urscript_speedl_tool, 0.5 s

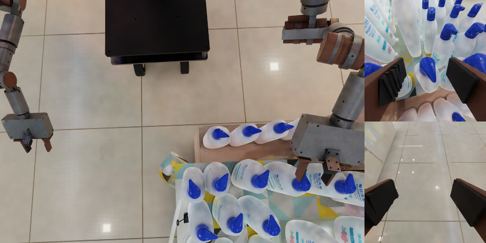R -559 955 79, 3 69 -72, -100 0 -4, 72. L 310 594 -17, -13 64 -76, -99 -1 16, 55. Base. Camera 861, 0 98 19, 100 0 0

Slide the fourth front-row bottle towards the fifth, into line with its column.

speedl(in_tool([0.000, 0.000, 0.000, 0.00, 0.00, 0.00]), a=5) # right
rq_move(0) # right
speedl(in_tool([-0.017, 0.002, 0.048, 0.01, 0.00, 0.00]), a=5) # left
rq_move(58) # left
set_base([0.000, 0.000, 0.000])
